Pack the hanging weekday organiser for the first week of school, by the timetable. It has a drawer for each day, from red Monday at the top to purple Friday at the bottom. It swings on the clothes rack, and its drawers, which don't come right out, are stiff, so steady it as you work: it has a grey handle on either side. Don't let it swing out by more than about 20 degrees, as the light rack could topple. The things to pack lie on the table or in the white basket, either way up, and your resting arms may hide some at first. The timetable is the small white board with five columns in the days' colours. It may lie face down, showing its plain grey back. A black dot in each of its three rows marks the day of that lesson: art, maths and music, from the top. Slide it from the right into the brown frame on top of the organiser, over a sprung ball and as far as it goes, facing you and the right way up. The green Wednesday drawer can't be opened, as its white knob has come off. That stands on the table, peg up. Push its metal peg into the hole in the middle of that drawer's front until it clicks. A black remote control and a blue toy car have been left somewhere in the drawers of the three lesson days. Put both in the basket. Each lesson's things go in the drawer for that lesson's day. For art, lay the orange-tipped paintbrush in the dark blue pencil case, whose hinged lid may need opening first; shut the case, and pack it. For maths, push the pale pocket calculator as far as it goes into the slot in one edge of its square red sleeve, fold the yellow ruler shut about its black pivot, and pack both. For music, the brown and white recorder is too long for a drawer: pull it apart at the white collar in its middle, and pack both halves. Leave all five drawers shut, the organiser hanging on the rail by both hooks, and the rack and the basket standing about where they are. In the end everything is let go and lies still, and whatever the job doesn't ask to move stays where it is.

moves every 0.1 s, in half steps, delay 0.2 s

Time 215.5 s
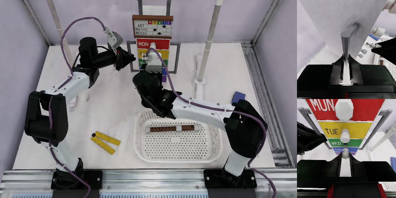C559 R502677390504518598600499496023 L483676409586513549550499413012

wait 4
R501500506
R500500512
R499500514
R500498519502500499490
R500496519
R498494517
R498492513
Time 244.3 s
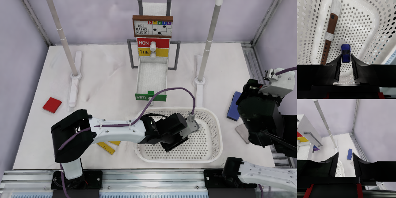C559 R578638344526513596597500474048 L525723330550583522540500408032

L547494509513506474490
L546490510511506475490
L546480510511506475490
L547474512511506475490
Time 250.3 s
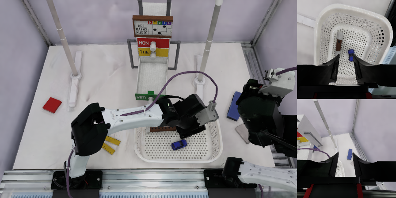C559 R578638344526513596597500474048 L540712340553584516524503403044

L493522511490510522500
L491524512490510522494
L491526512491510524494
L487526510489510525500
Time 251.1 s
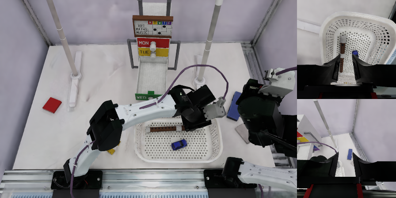C559 R578638344526513596597500474048 L544712345544589511516504401039

L480540502491506519500
L484540500491506517500
L485538502490504515500
L489536504491504512500
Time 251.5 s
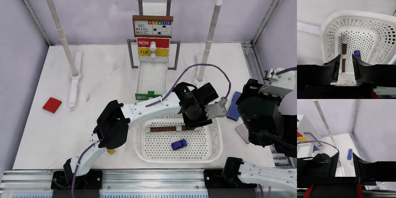C559 R578638344526513596597500474048 L545714348539592508512504401039

L490536506491504512500
L485532502491502512500
L486528499492502510500
L484522496492502510500
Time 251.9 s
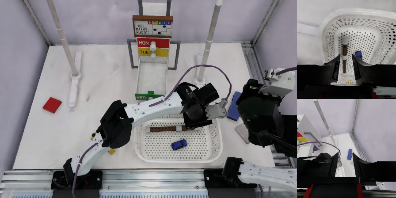C559 R578638344526513596597500474048 L545717349537593507510503401039

L485520495493500509500
L486520496493500509500
L486520496493500509500
L486518496492500507500
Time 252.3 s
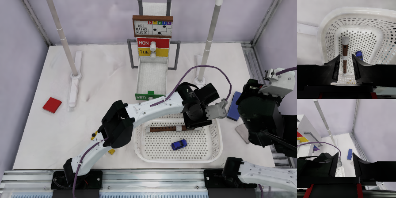C559 R578638344526513596597500474048 L545718349536593506509503400039

L490514499494500506500
L495506499
hold
L503498498
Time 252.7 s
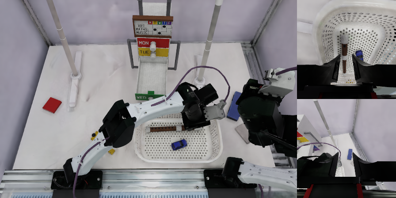C559 R578638344526513596597500474048 L543720349532595503509500400039

L503498498
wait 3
L504514502
L505528509
L506540510502502499500
L507550508
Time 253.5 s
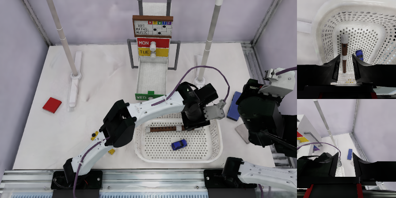C559 R578638344526513596597500474048 L543720349532595503509500400039

L501552506
L499548505
L499542503498502501500
L499538503
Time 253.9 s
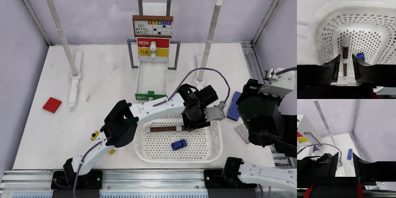C559 R578638344526513596597500474048 L544724349533594503508501400039

L497538499
L497540499
L496540498
L495534499
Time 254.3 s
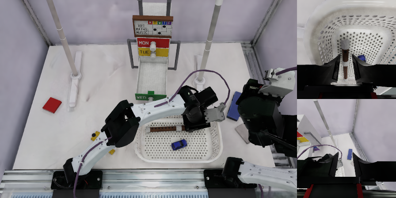C559 R578638344526513596597500474048 L545727350534594503507501400039

L494530497
L494524497
L495522499
L494522497
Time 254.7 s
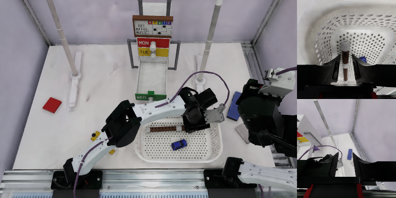C559 R578638344526513596597500474048 L545729350534594503507501400039

L492522498
L492518498
L495512499
L498504501
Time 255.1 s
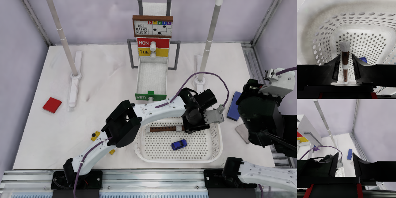C559 R578638344526513596597500474048 L545731349533594503507500400039

hold
hold
hold
hold
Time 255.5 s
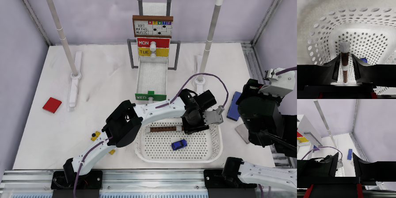C559 R578638344526513596597500474048 L545732349533594502507500400039

L498498501500500500461
L498498501500500500461
L500498500500500500475
L500498500500500500478
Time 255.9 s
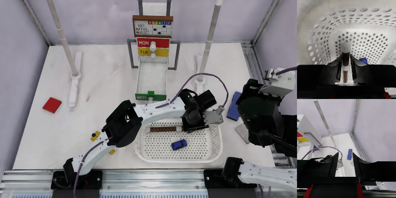C559 R578638344526513596597500474048 L545732349533594502507500400024

L500498500500500500478
L500498500500500500478
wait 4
L501478502
L504456502502500496490
L504440502
L506426503502498496490
L508412502504494495490
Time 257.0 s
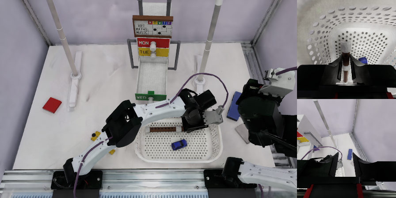C559 R578638344526513596597500474048 L544731349532595502507500400023

L506408499504492495490
L498418492501484497490
L489422486500478500490
L490420483502468499490
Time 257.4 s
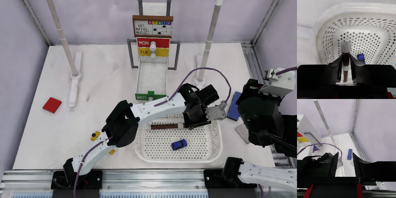C559 R578638344526513596597500474048 L545723350534594503508500400023

L492412482503462498490
L492402479506458494490
L496390474508456490490
L492386470509456488490
